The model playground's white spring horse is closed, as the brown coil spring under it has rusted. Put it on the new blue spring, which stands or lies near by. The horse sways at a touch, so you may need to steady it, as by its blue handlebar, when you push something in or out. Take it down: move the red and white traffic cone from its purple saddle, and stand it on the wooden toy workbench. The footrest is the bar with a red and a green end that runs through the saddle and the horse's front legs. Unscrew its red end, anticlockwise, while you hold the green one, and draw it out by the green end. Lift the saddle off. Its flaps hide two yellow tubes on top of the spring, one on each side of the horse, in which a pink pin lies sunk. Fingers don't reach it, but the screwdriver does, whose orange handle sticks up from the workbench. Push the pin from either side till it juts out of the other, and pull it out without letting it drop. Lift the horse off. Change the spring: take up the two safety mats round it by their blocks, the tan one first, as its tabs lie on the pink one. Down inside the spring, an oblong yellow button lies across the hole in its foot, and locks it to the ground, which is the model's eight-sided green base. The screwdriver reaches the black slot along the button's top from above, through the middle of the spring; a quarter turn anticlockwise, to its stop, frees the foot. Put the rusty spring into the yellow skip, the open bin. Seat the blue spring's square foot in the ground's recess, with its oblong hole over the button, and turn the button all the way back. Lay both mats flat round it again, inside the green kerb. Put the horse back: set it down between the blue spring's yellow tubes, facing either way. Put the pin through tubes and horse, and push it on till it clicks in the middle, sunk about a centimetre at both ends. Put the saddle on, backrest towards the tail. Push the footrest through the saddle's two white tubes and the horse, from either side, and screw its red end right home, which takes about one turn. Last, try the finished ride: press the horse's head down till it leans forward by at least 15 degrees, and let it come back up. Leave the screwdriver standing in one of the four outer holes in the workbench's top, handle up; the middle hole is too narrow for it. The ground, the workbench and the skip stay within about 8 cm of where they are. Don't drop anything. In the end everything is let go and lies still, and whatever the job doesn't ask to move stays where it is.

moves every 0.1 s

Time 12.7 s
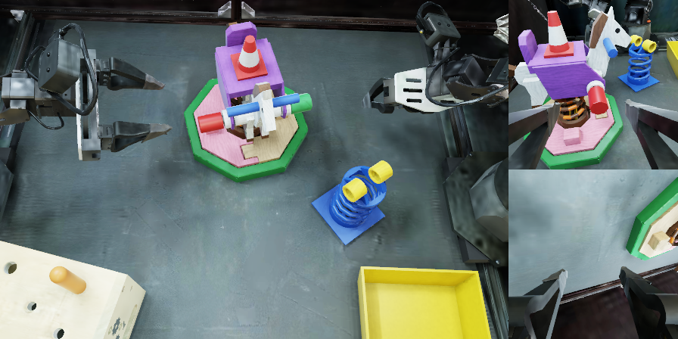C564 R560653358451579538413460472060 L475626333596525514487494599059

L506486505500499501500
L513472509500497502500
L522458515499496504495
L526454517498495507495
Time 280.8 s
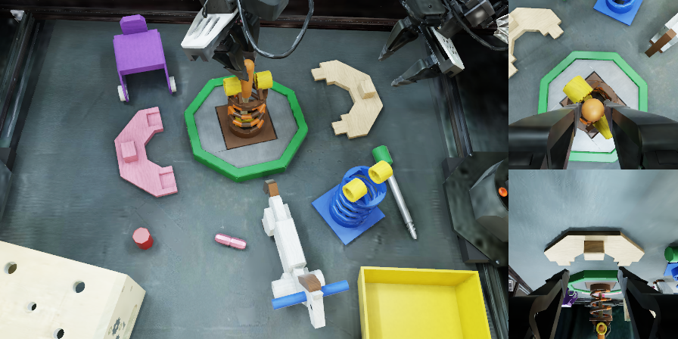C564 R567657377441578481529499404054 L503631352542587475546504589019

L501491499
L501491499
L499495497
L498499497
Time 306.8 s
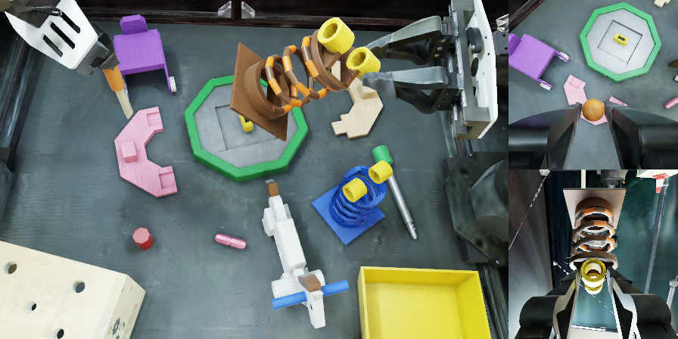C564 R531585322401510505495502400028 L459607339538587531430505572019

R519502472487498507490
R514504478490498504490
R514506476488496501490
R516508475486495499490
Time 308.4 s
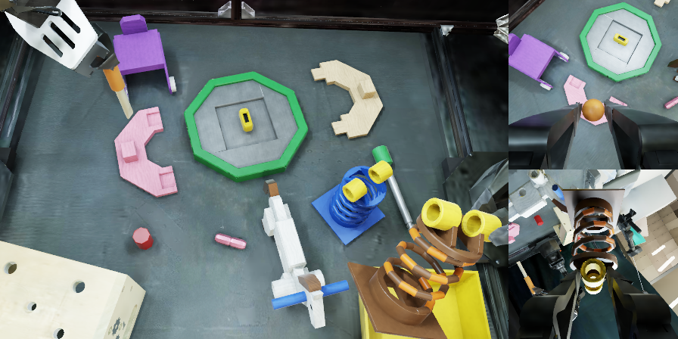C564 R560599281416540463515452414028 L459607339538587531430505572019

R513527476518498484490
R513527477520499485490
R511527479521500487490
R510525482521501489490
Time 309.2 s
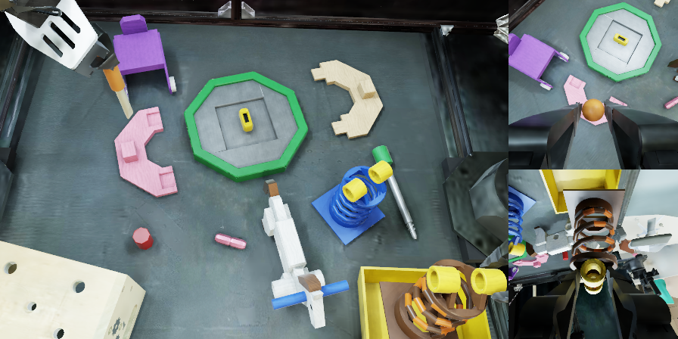C564 R567614271433572484503482402028 L459607339538587531430505572019

R502510491511500497490
R501508493509500498490
R500507494508500499490
R500507494509500499490
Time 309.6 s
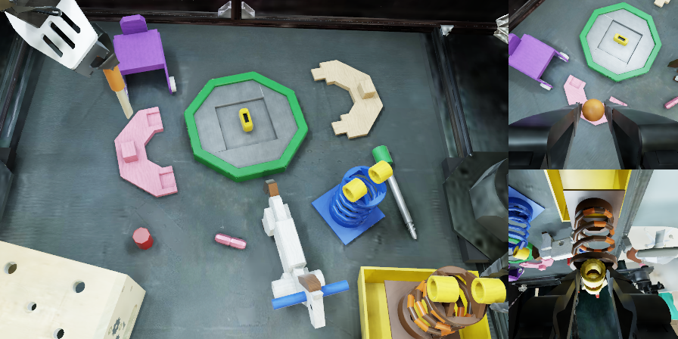C564 R569618270436577491502490400028 L459607339538587531430505572019

R500507494509500499490
R500507493508500499490
R500505494507500500490
R499503496505500500490
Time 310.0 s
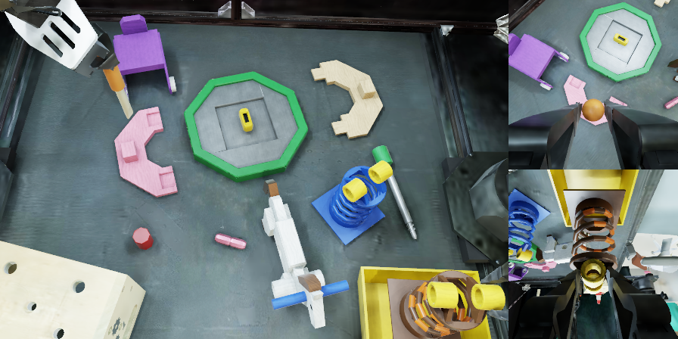C564 R569620269438579497500497400028 L459607339538587531430505572019

R498501497503500501490
R497500498
R497500498503499502490
R497500498502499502490
R497500498502499502490
R497500498502499502490
R497500498502499502490
R497500498502499502490
R497500498502499502490
R497500498502499502490
R497500498502499502490
R497500498502499502490
R497500498502499502490
R497500498502499502490
R497500498502499502490
R497500498502499502490
R497499498502499502490
R497500498502499502490
R497500498
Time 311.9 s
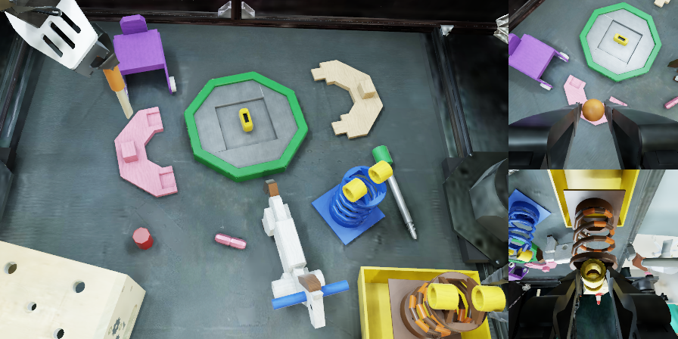C564 R570620268439579498500498400028 L459607339538587531430505572019

R497500498
R498500498
R498500499
R497500499
R497500499
R499514502504499502490
R499527505505498502490
R500525505505498501490
R498526505504499501490
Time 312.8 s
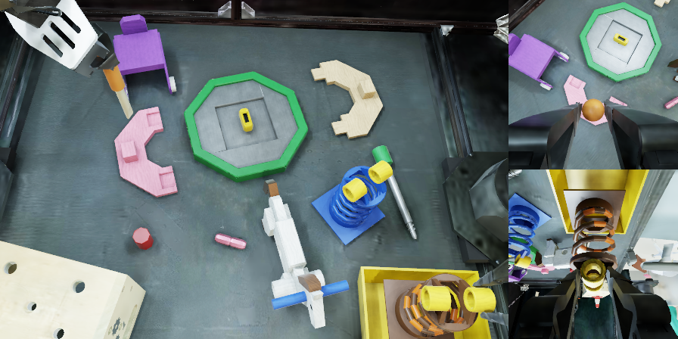C564 R570626269438579498502499400028 L459607339538587531430505572019

R497527505503501502490
R496524505503501502490
R497521504503500501490
R497520504503500501490
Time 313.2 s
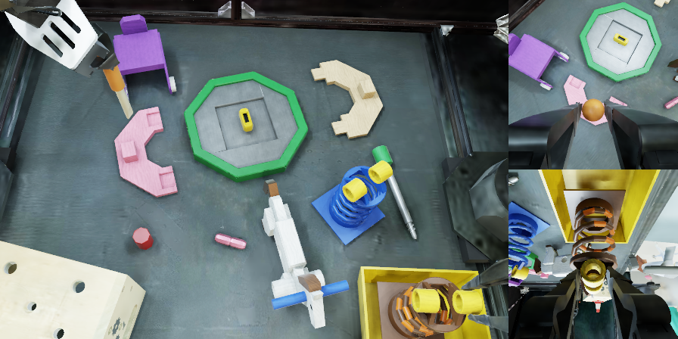C564 R570632269438578499502500400028 L459607339538587531430505572019

R497518504503500501490
R497516504503500501490
R497513505503500501490
R497509505503501501490
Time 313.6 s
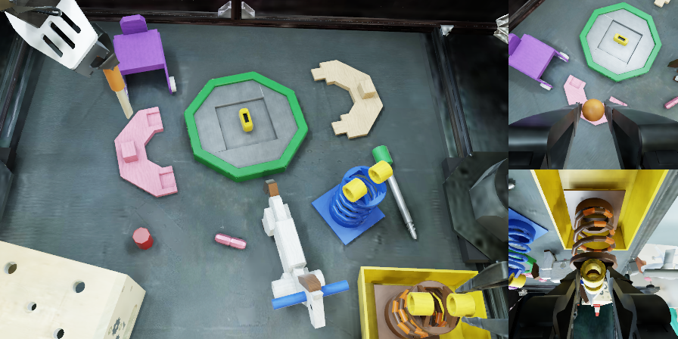C564 R570636269438578498502500400028 L459607339538587531430505572019

R497506505503501501490
R497500500502500501490
R498496495500499502490
R498497496
R498498497
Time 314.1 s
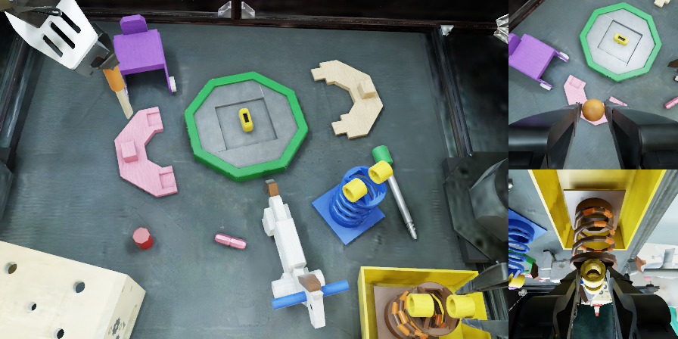C564 R570636268438578498502499400028 L459607339538587531430505572019

R498499498
R498499499
R498499499
hold
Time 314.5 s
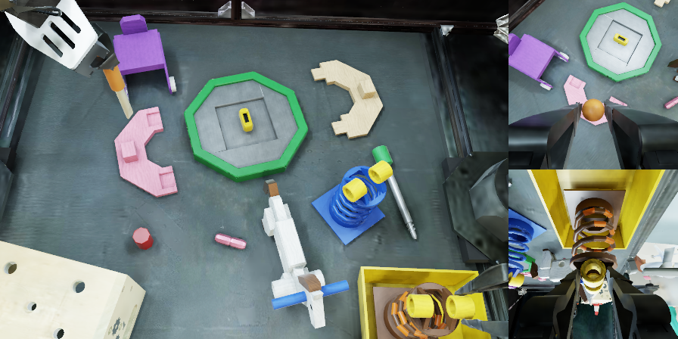C564 R569636268437578498502499400028 L459607339538587531430505572019

hold
hold
hold
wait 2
R499502502501501500490
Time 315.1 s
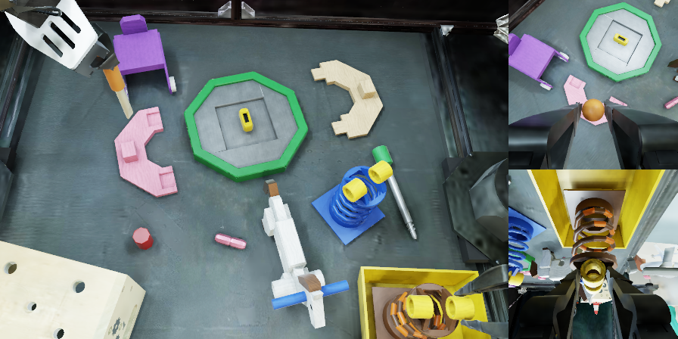C564 R569636268437577498502500400028 L459607339538587531430505572019

R499504505
R500506507502501499490
R500507509503501499490
R499509508
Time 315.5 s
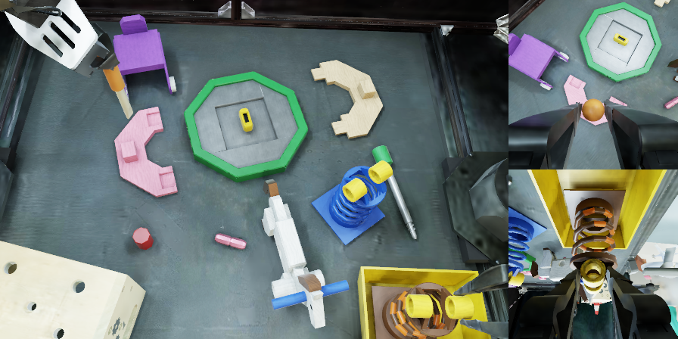C564 R569637268437577499502501400028 L459607339538587531430505572019

R500512507
R499512507
R499512506
R499512506
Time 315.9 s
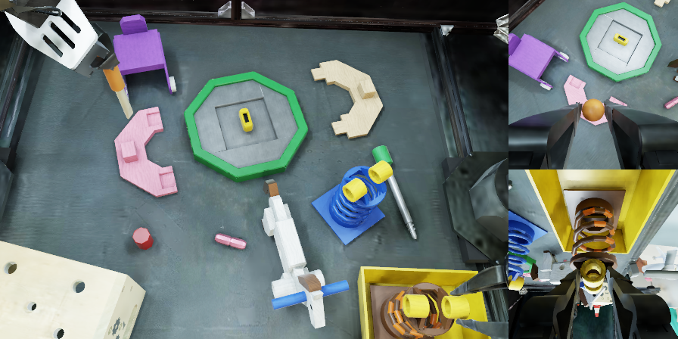C564 R569639269437578500502501400028 L459607339538587531430505572019

R499511506
R499512506
R499512505
R499512506
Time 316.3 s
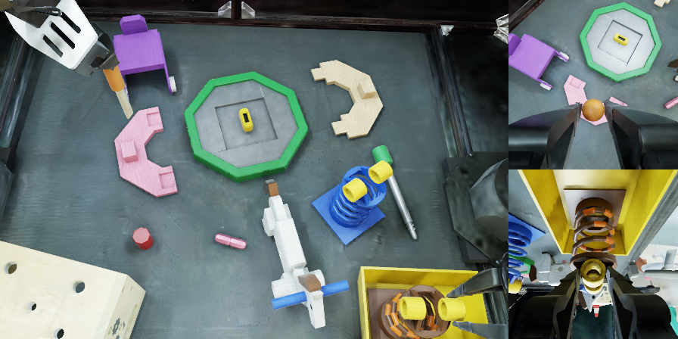C564 R569641268436577499502501400028 L459607339538587531430505572019

R500500500500500500490
R500500500
R500502501
R500502501
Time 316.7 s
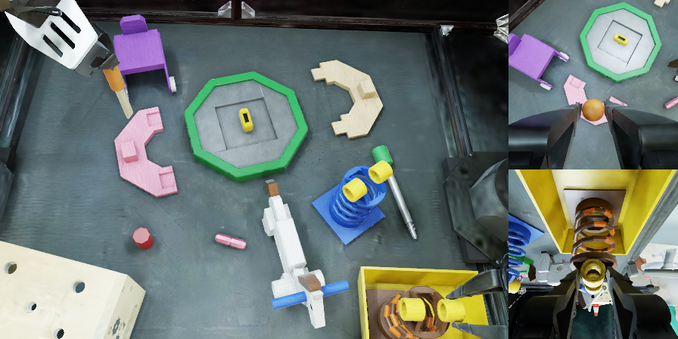C564 R568641268436577499502500400028 L459607339538587531430505572019

R500502502
R500502502
R500502502
R500502502500500500524
R500502502500500500524
R500501502500500500520
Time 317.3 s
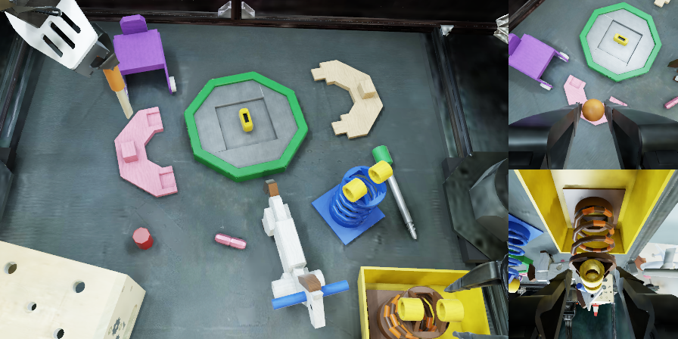C564 R568641267435576499503500400049 L459607339538587531430505572019

R501502503
R501502503
R501502503
R501502503
R509490502
R517477501
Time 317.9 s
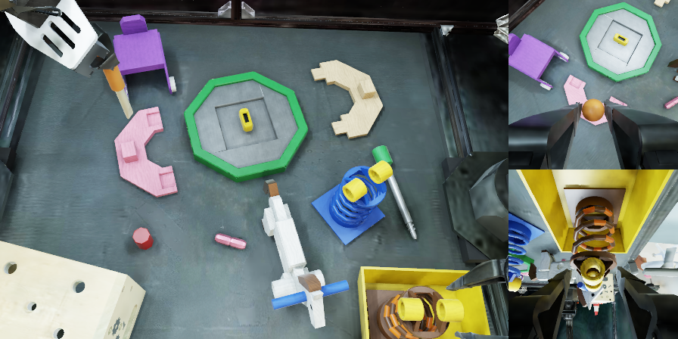C564 R569639268435576499502500400050 L459607339538587531430505572019

R519469507503499495500
R516468513505498490500
R508475521506496485500
R501481525506494482500
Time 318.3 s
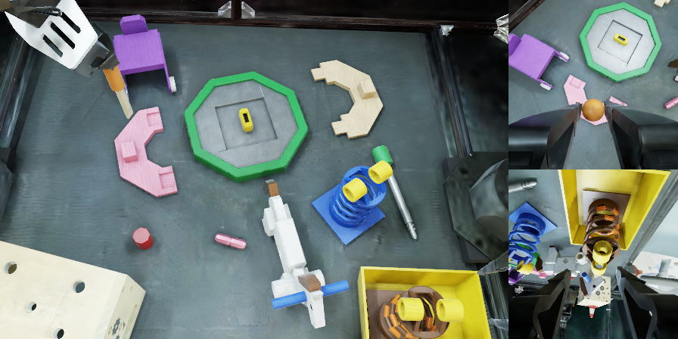C564 R574629272445583501510508401050 L459607339538587531430505572019

R496488528505493480500
R494492528504493480500
R494495527502493481500
R494496524500493483500
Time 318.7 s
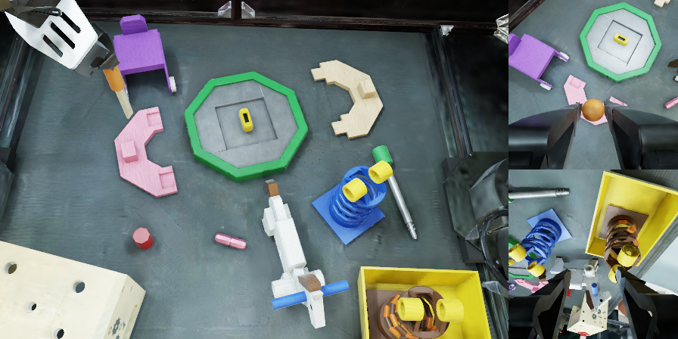C564 R572626282466594502523511403050 L459607339538587531430505572019

R495497522497493485500
R495498521495493487500
R494499520493494490500
R494500519492494491500
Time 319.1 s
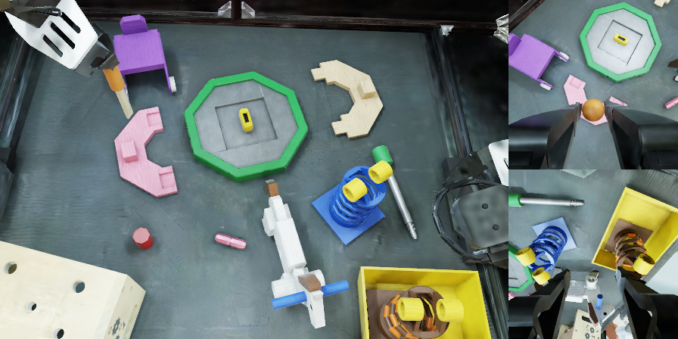C564 R570626290481598497535504406050 L459607339538587531430505572019

R493500519491494494500
R493500518489494496500
R493501517488494499500
R493502517488495500500
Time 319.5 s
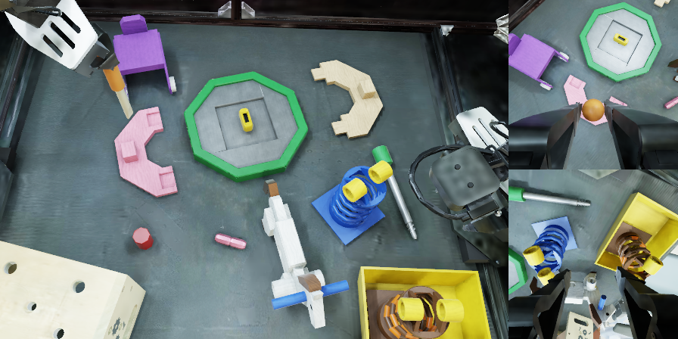C564 R567625298486598485544493411050 L459607339538587531430505572019

R494504517488496502500
R494506517488496504500
R494507518488496507500
R493507517488497509500
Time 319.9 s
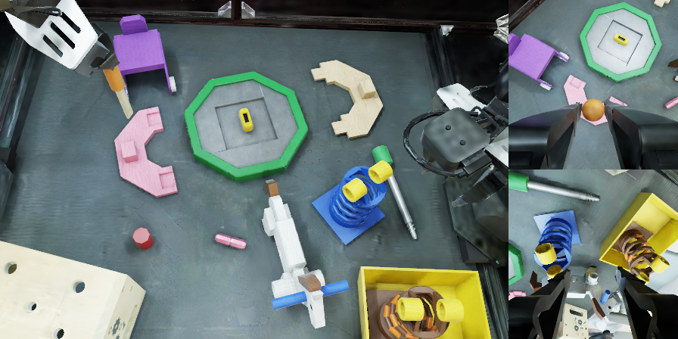C564 R565626305482594473552486416050 L459607339538587531430505572019

R492508518489497511500
R491508517490497514500
R490510518490498516500
R490512518490499516500
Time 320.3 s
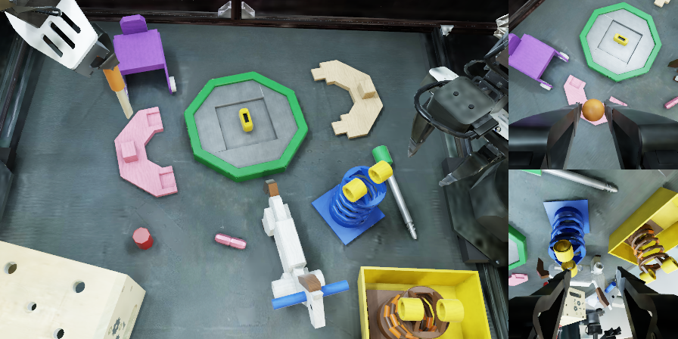C564 R562628312469588463561489421050 L459607339538587531430505572019

R492509511492501512500
R493509508493502510500
R494509506494500510500
R494508508494501510500
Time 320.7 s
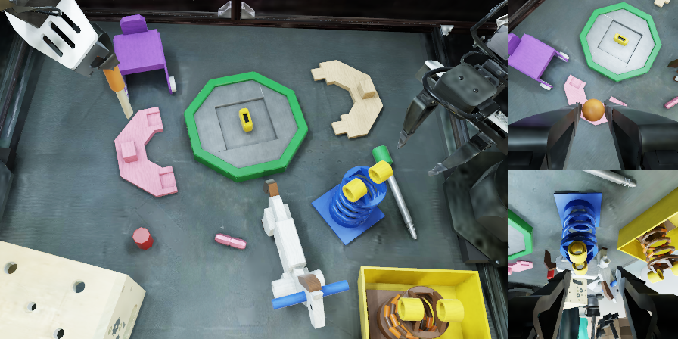C564 R560631317459581459563493423050 L459607339538587531430505572019

R494507507494502508500
R495505502495502506500
R496505501495502506500
R496505502496502506500
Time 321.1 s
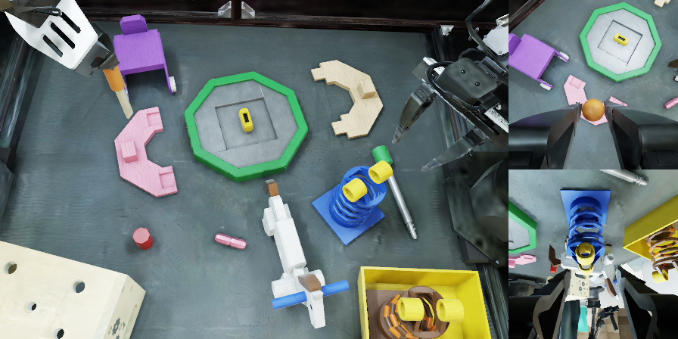C564 R559632319454578457564496423050 L459607339538587531430505572019

R495505504495502506500
R495506504495502507500
R497504501496502505500
R498502499496503503500
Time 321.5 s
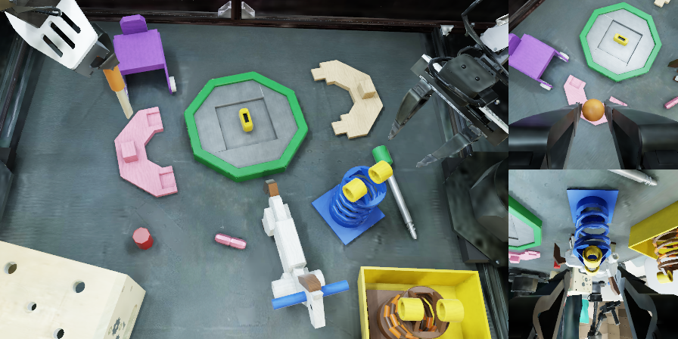C564 R559633321449574456564498423050 L459607339538587531430505572019

R498501497497502502500
R498501497497502502500
R498501497497502502500
R498501497497502501500
R498501497497501501500
R498501498497502502500
R498500498497502502500
R498500497497502501500
R498501497497501501500
R498501498497502501500
R498500498498502502500
R498500498498502502500
R498501498497501502500
R498501497497501501500
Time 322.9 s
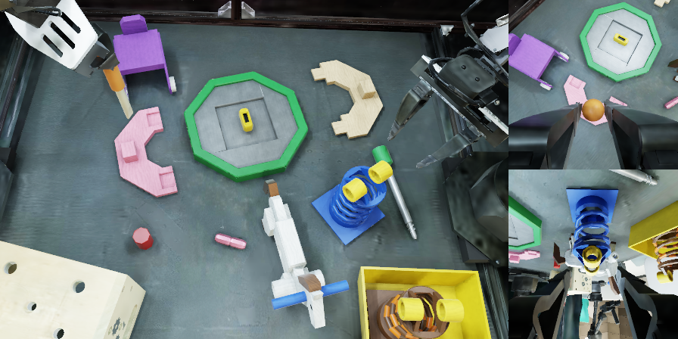C564 R559634321449574456564498423050 L459607339538587531430505572019

R498500497497502501500
R498500498498502502500
R498500498498502502500
R498500497497502501500
R498500497497502501500
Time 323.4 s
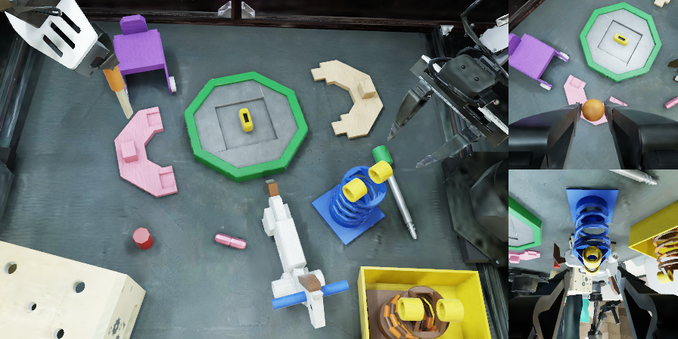C564 R559634321449574456563498423050 L459607339538587531430505572019

R498500497498501502500
R498500497498501502500
R498500497497501502500
R498500497497501502500
R494506493497502502500
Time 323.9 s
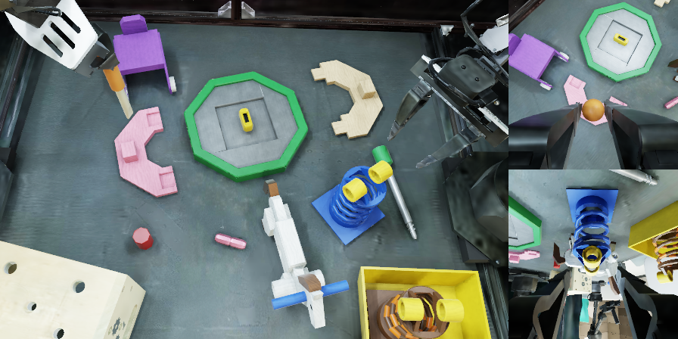C564 R559634321449574456564498423050 L459607339538587531430505572019

R489511488496501502500
R487515485496501502500
R487515485495501501500
R490512489496502501500
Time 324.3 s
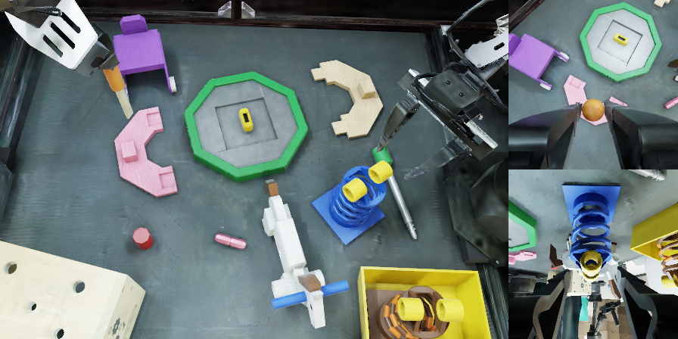C564 R555638318449573455564498423050 L459607339538587531430505572019

R492510491496502501500
R494509492496503501500
R494508492496502501500
R494508492496502501500
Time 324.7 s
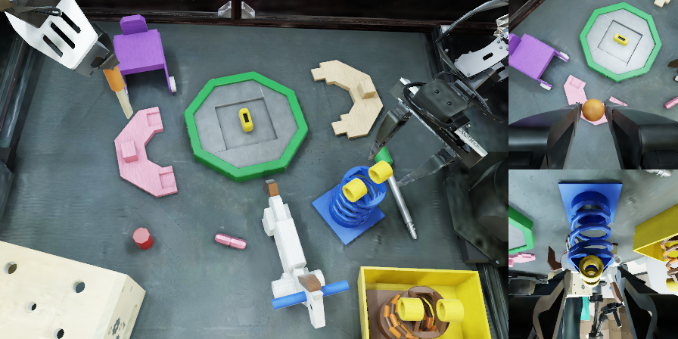C564 R552641316448572454563497423050 L459607339538587531430505572019

R495507493497502501500
R498504494497502501500
R499503495497501501500
R500502498498501500500
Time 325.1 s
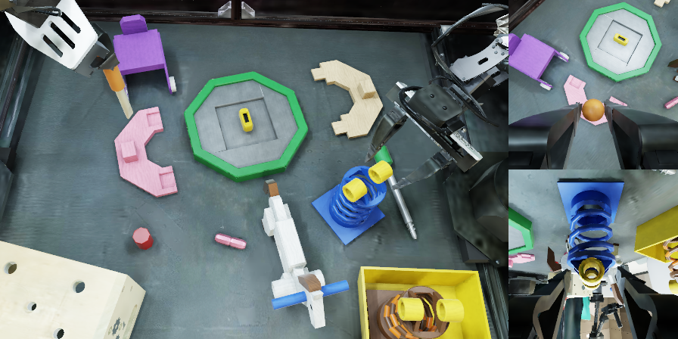C564 R552642316448572455563497422050 L459607339538587531430505572019

R501503502500501500500
R501502502
hold
hold
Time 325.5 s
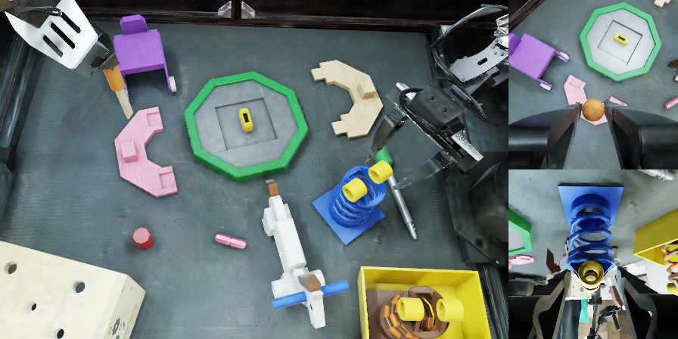C564 R552642316449573455564498423050 L459607339538587531430505572019

hold
hold
hold
hold
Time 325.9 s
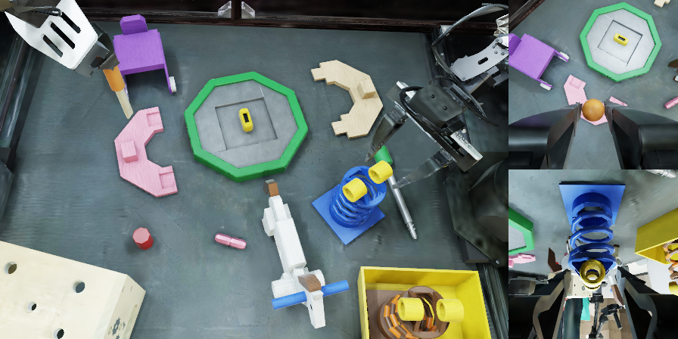C564 R552642316447572455563498422050 L459607339538587531430505572019

hold
hold
hold
hold
hold
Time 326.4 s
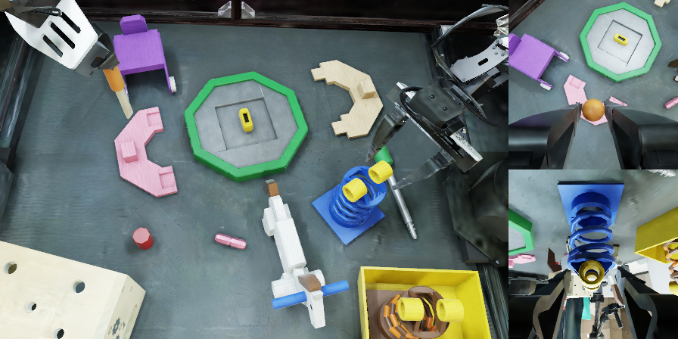C564 R552642316447572455563497422050 L459607339538587531430505572019

R500501500500500499460
R500501500500500499460
R500500500500500500464
R500500500500500500474
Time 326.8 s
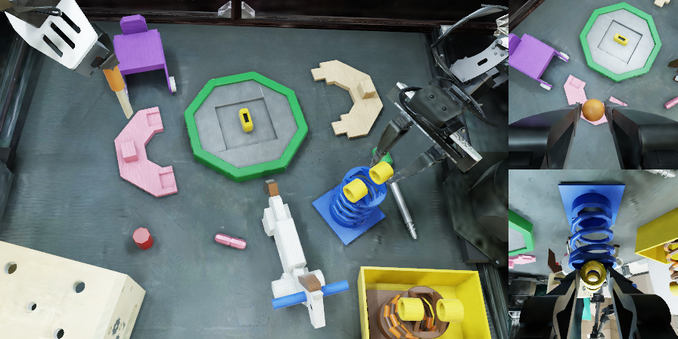C564 R552642316447572455563497422028 L459607339538587531430505572019

R500500500500500500474
R500500500500500500474
R499486501501499501490
R497471502
R496462503
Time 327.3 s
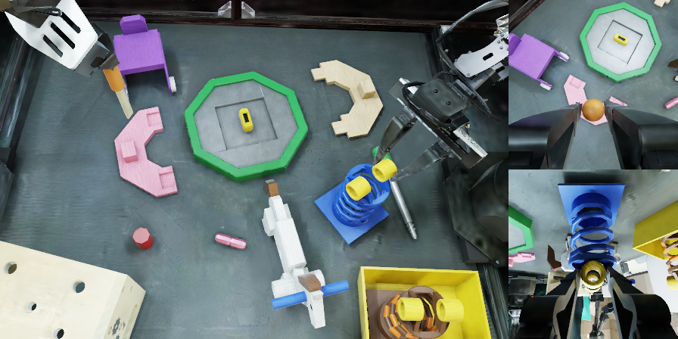C564 R552638316448572454563496422028 L459607339538587531430505572019

R496461503502500502490
R495462504502500502490
R494463505502500502490
R488459510502501502490
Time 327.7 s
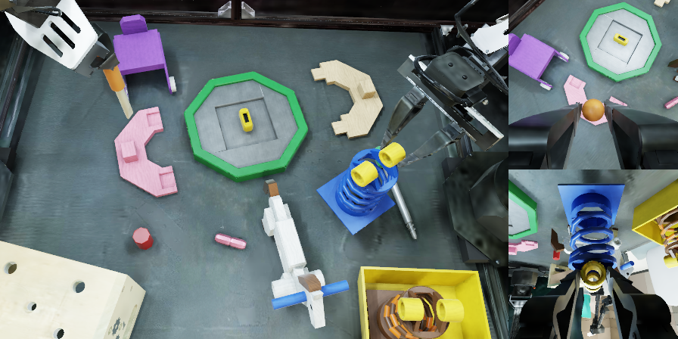C564 R551627317448572455562496422028 L459607339538587531430505572019

R484456515502503501490
R473456524502505501490
R464460531502507501490
R461471532502507501490
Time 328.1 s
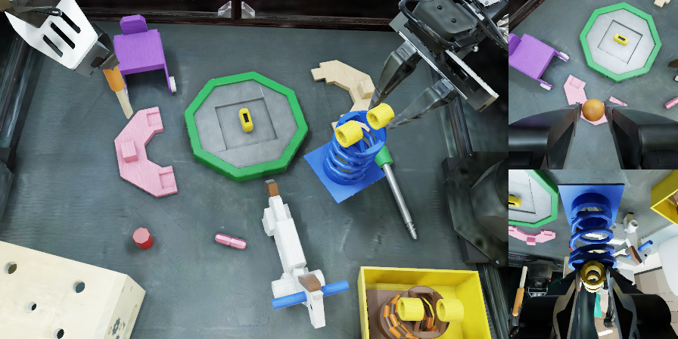C564 R544616324446573458557496418028 L459607339538587531430505572019

R462480530502507501490
R465485527502506501490
R465488527503506501490
R464491527502507502490
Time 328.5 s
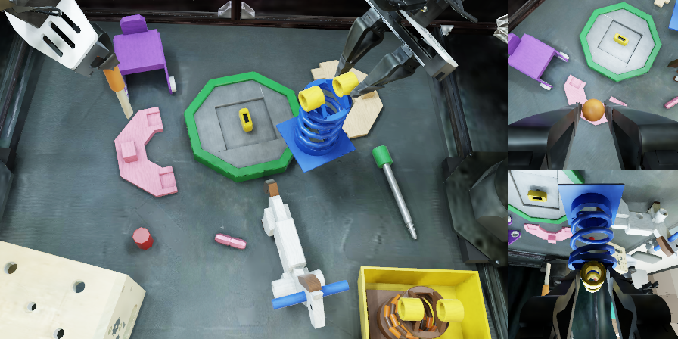C564 R531613336443574464549495413028 L459607339538587531430505572019

R463493527502507502490
R463497527502507503490
R464502526502506502490
R465504525502506502490
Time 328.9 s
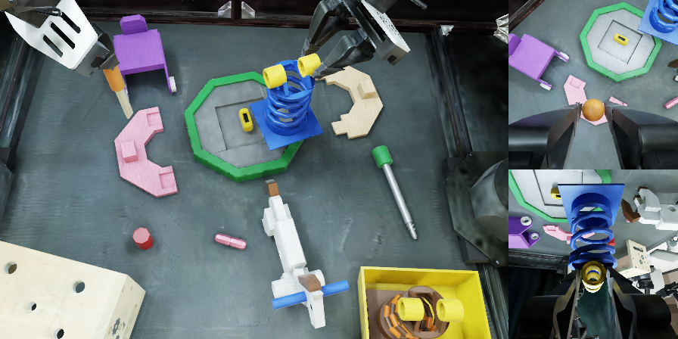C564 R521616345441574469541495409028 L459607339538587531430505572019

R469507521502505503490
R474508517503505503490
R478506514503504503490
R480501511503502503490
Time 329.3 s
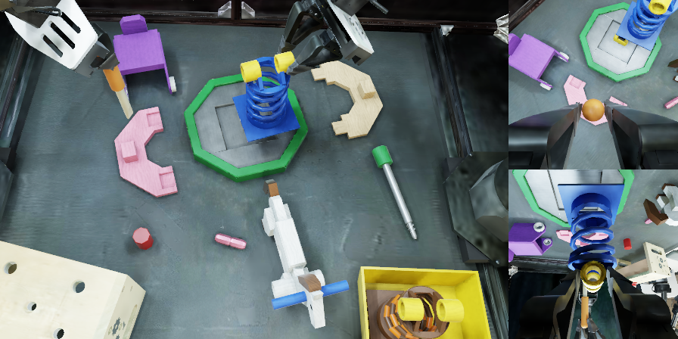C564 R514623351440575473536495407028 L459607339538587531430505572019

R485496507502501503490
R488494505502501504490
R489495504502501504490
R489495504503501503490
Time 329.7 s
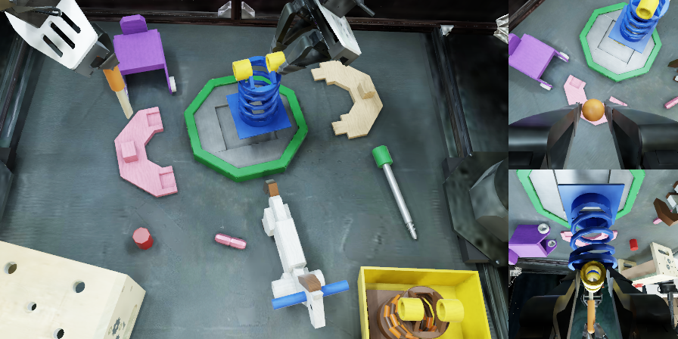C564 R511626354439575474534496406028 L459607339538587531430505572019

R490496503502500503490
R490495503502500503490
R490494503502500503490
R490493503502501503490
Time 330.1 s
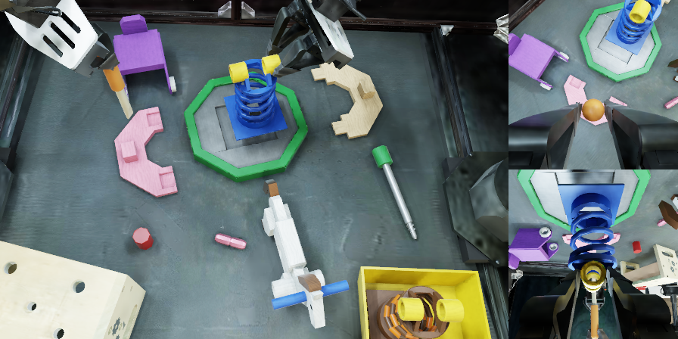C564 R510628355439575475533495406028 L459607339538587531430505572019

R491490502503500503490
R493489501503500503490
R493487500502499503490
R494487500502499503490
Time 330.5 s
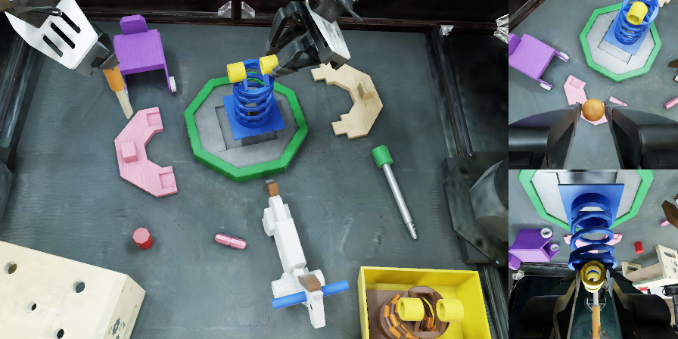C564 R509629355439575475532495406028 L459607339538587531430505572019

R494487500503499503490
R495487500502499503490
R494487500502499503490
R495487500502499503490
R494486501503500504490
